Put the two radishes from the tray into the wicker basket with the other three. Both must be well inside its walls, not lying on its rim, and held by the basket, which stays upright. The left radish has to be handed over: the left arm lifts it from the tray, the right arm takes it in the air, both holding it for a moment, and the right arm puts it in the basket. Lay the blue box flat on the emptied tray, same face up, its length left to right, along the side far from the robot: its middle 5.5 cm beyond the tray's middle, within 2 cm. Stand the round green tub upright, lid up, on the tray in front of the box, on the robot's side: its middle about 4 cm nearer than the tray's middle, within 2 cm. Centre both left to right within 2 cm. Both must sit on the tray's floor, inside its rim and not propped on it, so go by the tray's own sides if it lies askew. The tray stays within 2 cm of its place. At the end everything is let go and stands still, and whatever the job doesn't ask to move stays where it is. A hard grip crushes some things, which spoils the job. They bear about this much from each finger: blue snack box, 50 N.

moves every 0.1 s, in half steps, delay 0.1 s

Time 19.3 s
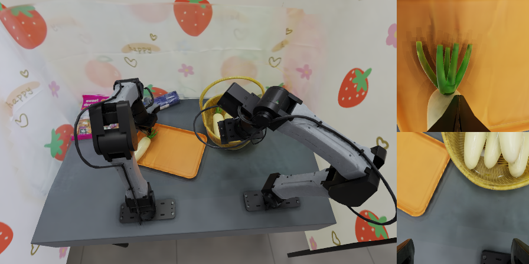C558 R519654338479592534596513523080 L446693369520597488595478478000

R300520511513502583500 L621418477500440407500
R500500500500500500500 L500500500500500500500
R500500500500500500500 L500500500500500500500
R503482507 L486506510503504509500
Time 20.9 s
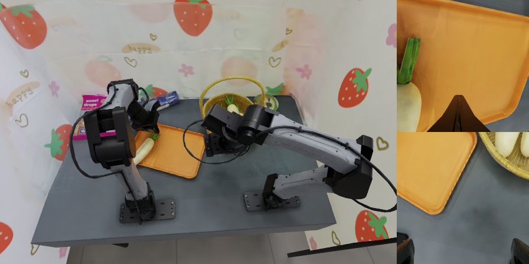C558 R512662335474591531595519523080 L453689368541591493591459491000

R485492508503500507500
R491494505
R496496501
hold
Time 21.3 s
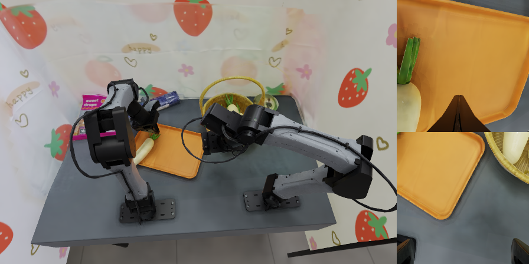C558 R510661336471590533595522524080 L453689368541591493591459491000

hold
L489502492497506508540
L478506484496514515540
L462508474491526529540
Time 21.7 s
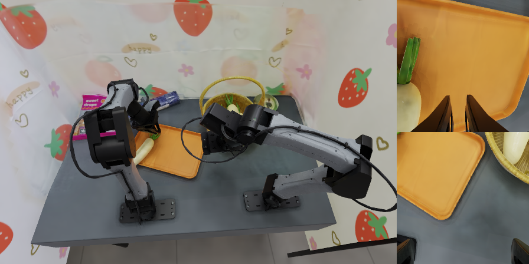C558 R510661336471590533595522524080 L453689367539592492591460490039

L447508465490536541527
L439508462488542549520
R502502498 L435506463490546553507
L436508470492544553500
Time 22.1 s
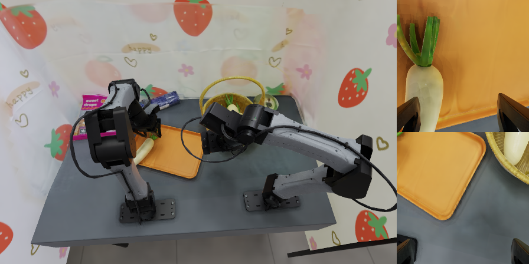C558 R510661336471590533595522524080 L446691363520597484594477476065

L438510472494542552500
L449530476495534542500
L460550484497528534500
L473564494499518522500
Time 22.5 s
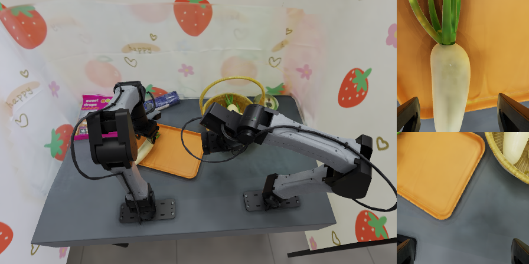C558 R510661336471590533595521524080 L441694359499598479592493461065

L483570503500510512500
L489564506501506508500
L491560503497504506500
L492544497495504505500
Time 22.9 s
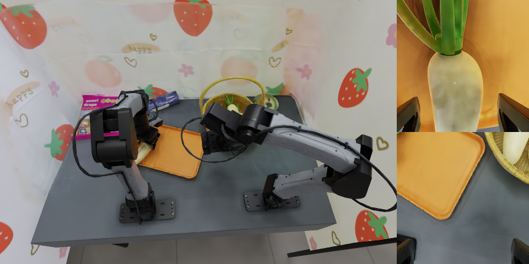C558 R510661336471590533595521524080 L440702359495598480591496459065

L493530493493504505500
L493520493493504505500
L493516491493504505500
L493514491493504505460
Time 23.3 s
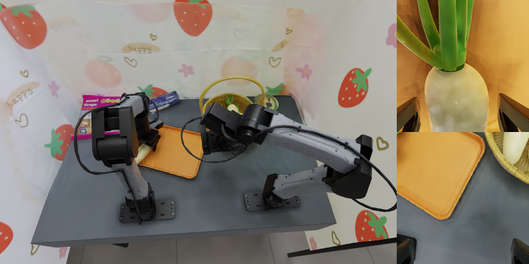C558 R510661336471590533595521524080 L440705359495598481591496459065

L494514489493504505460
L494514489493504505460
L494514489491504505460
L494512489491504505460
